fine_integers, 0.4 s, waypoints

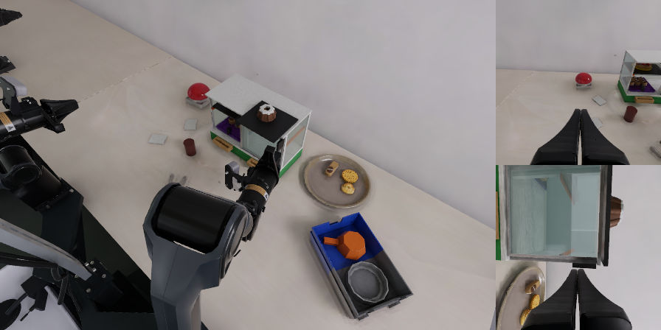R 435 -164 168, 95 29 -13, 12 3 99, 0. L 180 313 242, 97 4 -23, 4 -100 -1, 0. Camera 44 -403 698, 48 40 -78, 65 -76 0
43535,-16434,16836,11409,15285,13585,0,17999,31296,24172,-24359,-347,-19356,0

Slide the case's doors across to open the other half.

46010,-15037,16603,11546,15535,13315,0,17985,31297,24199,-24393,-350,-19349,0
